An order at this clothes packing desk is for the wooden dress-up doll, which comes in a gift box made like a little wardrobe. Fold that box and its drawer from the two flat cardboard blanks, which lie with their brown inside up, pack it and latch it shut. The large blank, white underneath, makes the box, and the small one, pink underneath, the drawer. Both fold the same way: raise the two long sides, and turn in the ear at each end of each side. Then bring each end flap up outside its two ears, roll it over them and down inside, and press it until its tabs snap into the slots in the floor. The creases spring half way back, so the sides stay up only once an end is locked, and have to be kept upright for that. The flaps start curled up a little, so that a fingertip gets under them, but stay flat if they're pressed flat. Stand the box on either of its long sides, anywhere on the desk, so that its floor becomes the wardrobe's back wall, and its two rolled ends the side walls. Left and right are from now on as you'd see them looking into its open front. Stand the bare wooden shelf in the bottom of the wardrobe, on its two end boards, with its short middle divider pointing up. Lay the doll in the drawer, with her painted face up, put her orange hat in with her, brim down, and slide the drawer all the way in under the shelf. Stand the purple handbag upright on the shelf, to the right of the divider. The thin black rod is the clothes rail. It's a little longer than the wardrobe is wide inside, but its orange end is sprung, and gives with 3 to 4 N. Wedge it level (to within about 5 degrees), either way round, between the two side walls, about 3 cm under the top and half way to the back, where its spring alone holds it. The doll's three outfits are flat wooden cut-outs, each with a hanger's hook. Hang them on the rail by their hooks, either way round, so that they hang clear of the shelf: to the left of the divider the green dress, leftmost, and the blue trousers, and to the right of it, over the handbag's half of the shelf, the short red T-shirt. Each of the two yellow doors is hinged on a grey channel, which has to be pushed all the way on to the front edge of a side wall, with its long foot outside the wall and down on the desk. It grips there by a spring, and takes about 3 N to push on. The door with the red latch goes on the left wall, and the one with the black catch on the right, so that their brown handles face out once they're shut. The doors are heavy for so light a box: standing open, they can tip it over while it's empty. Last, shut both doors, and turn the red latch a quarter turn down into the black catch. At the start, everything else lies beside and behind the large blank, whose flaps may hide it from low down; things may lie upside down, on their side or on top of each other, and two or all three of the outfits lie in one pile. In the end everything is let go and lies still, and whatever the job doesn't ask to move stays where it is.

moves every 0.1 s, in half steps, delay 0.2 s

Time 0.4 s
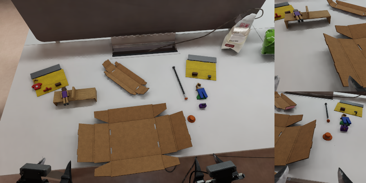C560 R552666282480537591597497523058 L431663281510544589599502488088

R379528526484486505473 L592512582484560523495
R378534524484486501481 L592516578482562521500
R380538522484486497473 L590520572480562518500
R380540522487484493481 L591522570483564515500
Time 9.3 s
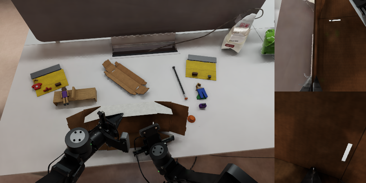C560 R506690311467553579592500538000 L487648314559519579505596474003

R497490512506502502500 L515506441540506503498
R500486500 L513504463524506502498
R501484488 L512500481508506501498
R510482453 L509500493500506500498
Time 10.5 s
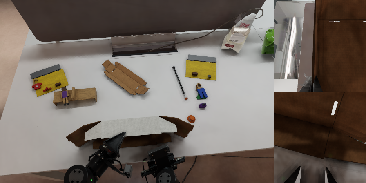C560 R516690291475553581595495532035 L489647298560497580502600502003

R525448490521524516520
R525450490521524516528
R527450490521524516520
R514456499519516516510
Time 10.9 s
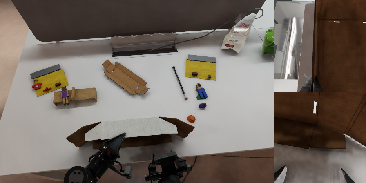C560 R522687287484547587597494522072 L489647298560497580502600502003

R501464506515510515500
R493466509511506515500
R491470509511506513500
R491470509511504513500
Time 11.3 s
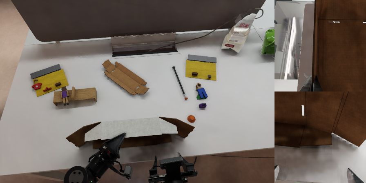C560 R526684286489543590599494515087 L489647298560497580502600502003

R491470511511504513500
R493476509507504511500
R496484506505502506500
R500492502
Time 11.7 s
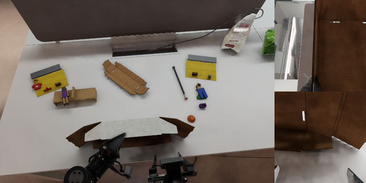C560 R525682287488540591599498514087 L489647298560497580502600502003

hold
hold
hold
hold
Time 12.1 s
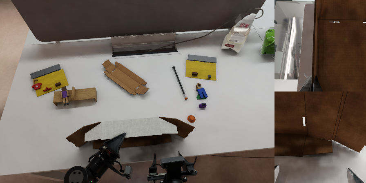C560 R525680287488538592599500513087 L489647298560497580502600502003

R498506524
R496508546
R489508557
R485508557
R487510557500498500500
R489510557
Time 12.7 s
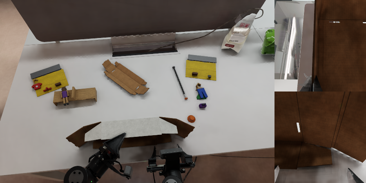C560 R525682296490538592599500511087 L489647298560497580502600502003

R489516535
R491524513
R492528501
R492526501
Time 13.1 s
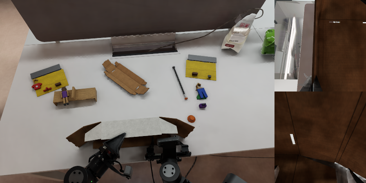C560 R524685304491538592599499510087 L489647298560497580502600502003

R482514501
R472502500
R472484498
R482476497
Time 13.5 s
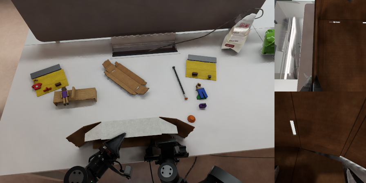C560 R522689304490538592599499511087 L489647298560497580502600502003

R476470496
R470472496
R464474495
R460476493496494502500
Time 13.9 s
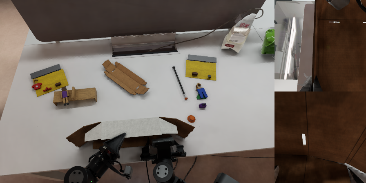C560 R520684304492537593600498509087 L489647298560497580502600502003

R454482492496492502500
R452488492496492502500
R485476459496488502487
R522460426496486502487
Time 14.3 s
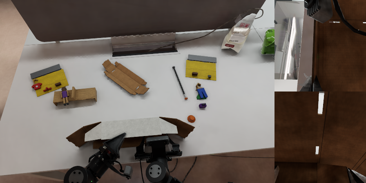C560 R514679304492537593600498510087 L489647298560497580502600502003

R543436435498486502475
R547424460498486500481
R550412482498484498470
R551412490496482496478
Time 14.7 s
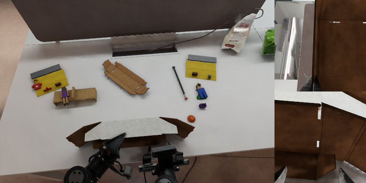C560 R518669294484537592599500517062 L489647298560497580502600502003

R546422504497482494473
R539432515497482494483
R515464555497486494492
R497494590496490496500
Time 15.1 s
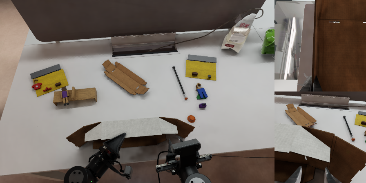C560 R528651294477536590597501524025 L489647298560497580502600502003

R481532563498492498500
R472546522502494502500
R464554501504496502500
R460556499
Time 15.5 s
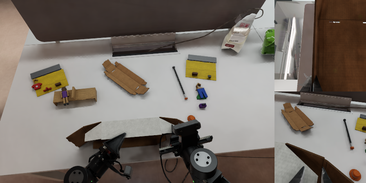C560 R529653305475540588596499528021 L489647298560497580502600502003

R505542488512486505508
R552530478517474509508
R572516478523464510511
R568506480527458510508
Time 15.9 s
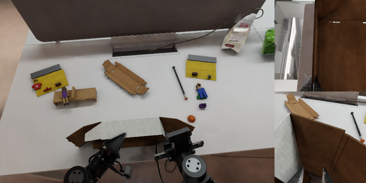C560 R528665303471538588595499532026 L489647298560497580502600502003

R564496497519450508505
R565484513514444503500
R566486522508438501500
R567498520502434498500
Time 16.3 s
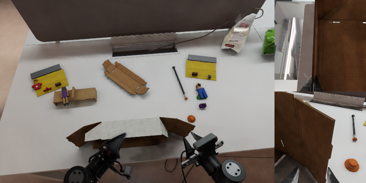C560 R545668302451527583586501551036 L490647298561497579502600502003

R527504538500446500500
R487506557498460502500
R457504561498470502500
R447500556498474502500
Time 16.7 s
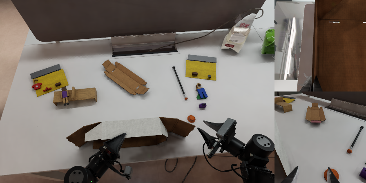C560 R555667311427525564566499575036 L490647298561497579502600502003

R425500530498476502500
R411500511498476502500
R405502488498482502500
R408500474498488502500
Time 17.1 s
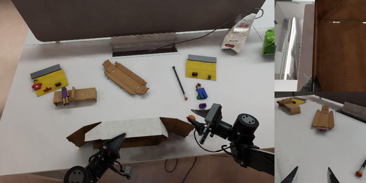C560 R544667320418525553554498584036 L490647298561497579502600502003

R439500461498492502500
R470496453 L504500496
R484492447500504502500 L504500498
R475492442500508502500
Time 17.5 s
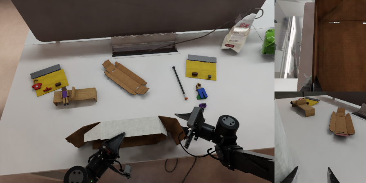C560 R530668315415526547548499588036 L489647298560497580502600502003

R464492445502516502500
R460494451502522504500
R457492462500524504500 L496502504
R456490472500524506500 L496502504
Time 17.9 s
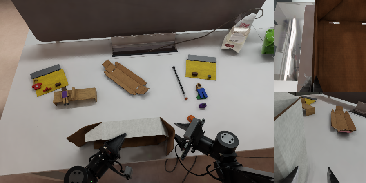C560 R527668306422526556558498581036 L490647297561497579502600502003

R469492483500514504500 L496502504
R483492489 L496502504
R489492491502494504500 L496500502
R489492493502492504500 L496500502
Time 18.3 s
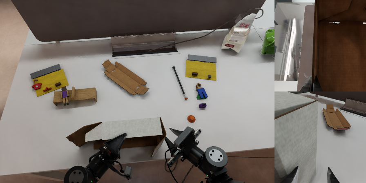C560 R522668303432527568570498571036 L490647297561497579502600502003

R489492493502492504500 L496502502
R489494493500492504500
R489494493500492502500
R491496493500494502500
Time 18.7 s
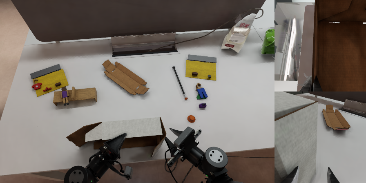C560 R522668303432526569571499571036 L490647297561497579502600502003

R492498495
R494498496
R496498498
hold
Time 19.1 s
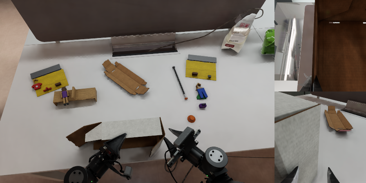C560 R521667302430525567569499572036 L490647297561497579502600502003

hold
hold
hold
hold
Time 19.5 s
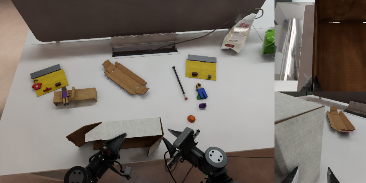C560 R521667302429525566568500573036 L490647297561497579502600502003

R505502482
R509502463
R497502466500502500510
R485500483502504500510
R464500501502506500508
R449500510502508500500
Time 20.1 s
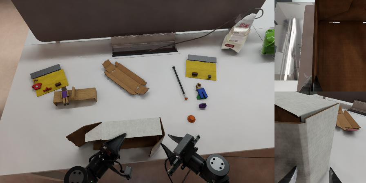C560 R519667295427525564566500575042 L490647297561497579502600502003

R463500511500508500500
R490500519500522500500
R498500520500528500500
R500500524500534500495 L504500498
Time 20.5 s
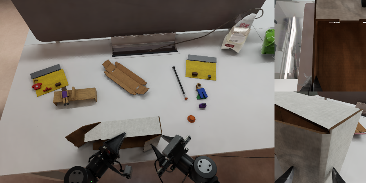C560 R511667295428525565567499574048 L489647298560497580502600502003

R504500526500536500495 L506500497
R508500527500540500492 L508500495
R510500527500542500494 L509500493500506500498
R512500527500544502491 L509500493500508500498
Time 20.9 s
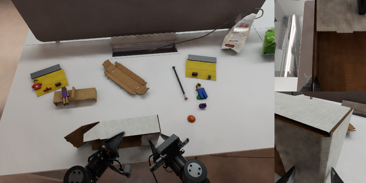C560 R511667299442525578580499560043 L488647299558497581502600502003

R514500527500544502493 L509500493500508500498
R516500527500544500491 L511500491500508500498
R516502527498544500493 L511500493500506500498
R516502519500530500500 L509500493500506500498
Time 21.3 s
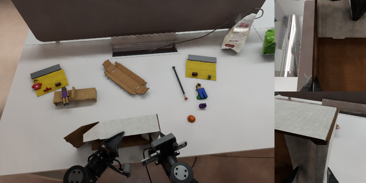C560 R511667304463525589592499539033 L488647299558497581502600502003

R515502515500526500493 L509500493
R515502517500530500494 L506500495
R513502517500530500500 L504500496
R517502511500518500477
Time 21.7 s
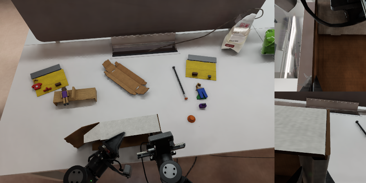C560 R513667307479525595598499522025 L489647298560497580502600502003

R521502510500508500477
R509502507500502500488
R504502504500500502492
R504500504500500502492
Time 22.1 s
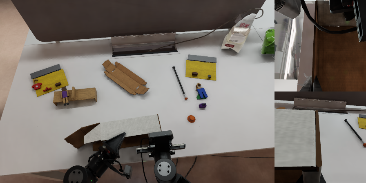C560 R516667309489525596599498512009 L489647298560497580502600502003

R504500504500500502492
R504502504
R504502504
R502500502
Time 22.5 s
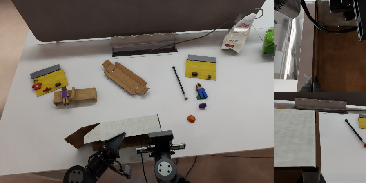C560 R515667309488525596599498513009 L489647298560497580502600502003

R504500502
R504502504
R502500502
R502500502
R504502502
R504500502
hold
R504502502
R504502502
R502500502 L500500500500500500524
R504500502 L500500500500500500524
R506500502 L493494507502494500516
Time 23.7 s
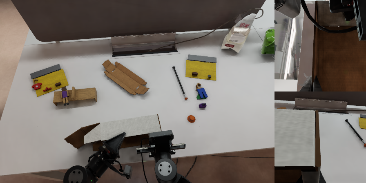C560 R515667309488525596599498513008 L490647297561498579502600501006

R506502500 L471472530510480495500
R504500500 L471466530513480493500
R504500500 L478472522510484495500
L487484515506490497500
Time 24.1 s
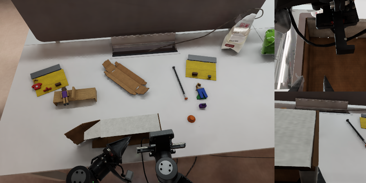C560 R515667310487525596599500514008 L492650295566502575500600498025

L464494473502494498500
L441498435
L445508443485492487506
L461514465470486473506
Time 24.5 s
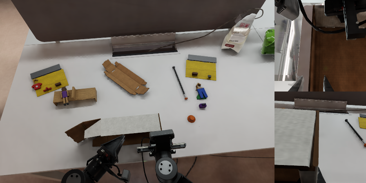C560 R516667310488525596599499513008 L486648293561499579501600500025

L469528483453478462511
L474540494443472457508
L476546498442468453512
L474548496444464451508
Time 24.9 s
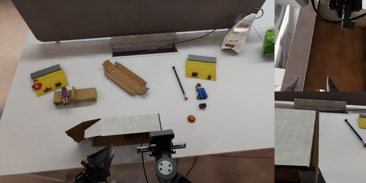C560 R516667310488525596599499512008 L479650287554504584519597483035

L472548496448460450512
L470548496450458448508
L470548496456456446513
L470546496460452447509
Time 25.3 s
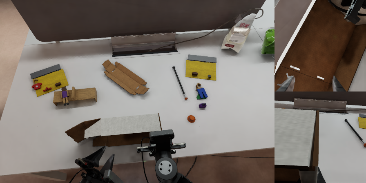C560 R516667310488525596599499512008 L474659286537519591553576462050

L470546496466448447513
L468548495470446445509
L466548493478444446514
L466546493485442445510
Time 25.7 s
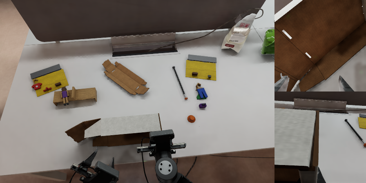C560 R516667310488525596599499512008 L468668285518531593584545469066

L466544493493440445514
L464544493498440446510
L474528496501460464506
L486508497501482482500
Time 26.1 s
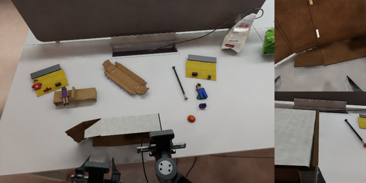C560 R516667310488525596599499512008 L462677283496537593599512499083

L494500498500494496500
L494502498
L494504498
L494504498
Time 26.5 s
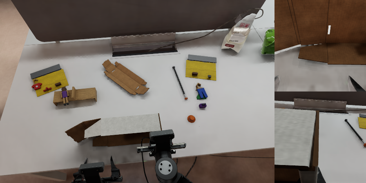C560 R516667310488525596599499512008 L461679283490537592599499511087

L496504498
L496502500
hold
hold
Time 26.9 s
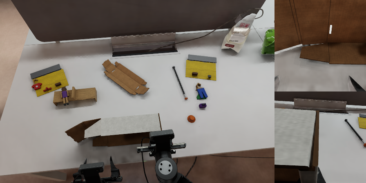C560 R516667310488525596599499512008 L460679283489537592599500512087

hold
L496506526
L496510550
L501506564
L505504567502506498500
L503504566502508498500
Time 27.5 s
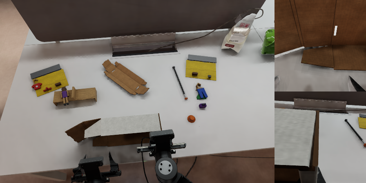C560 R516667310488525596599499512008 L458681288486538591599502514087

L503506566502508498500
L507512541502506498500
L509520515
L510526503
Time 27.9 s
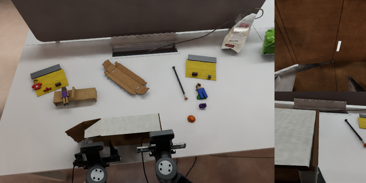C560 R516667310488525596599499512008 L457683300487538592599501513087

L510524503
L520510504
L530498504
L530484502
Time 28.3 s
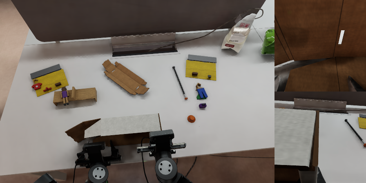C560 R516667310488525596599499512008 L458688301488538592599502513087

L520472502
L520464502
L526466502
L532470503
